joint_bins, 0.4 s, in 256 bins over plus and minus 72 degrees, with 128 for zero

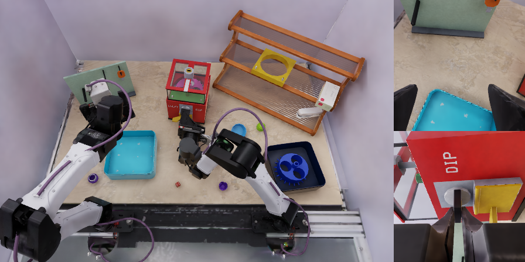R joints 56 135 58 78 65 92, 392 32 101, 99 -15 0, 1 6 -100, 9. L joints -20 63 46 -15 -38 -24, 334 285 215, 84 35 -42, 41 -91 7, 90. Camera -155 3 963, 48 -2 -88, 0 -100 2

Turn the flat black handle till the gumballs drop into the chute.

128 126 128 124 128 97 0 128 128 128 128 128 128 255
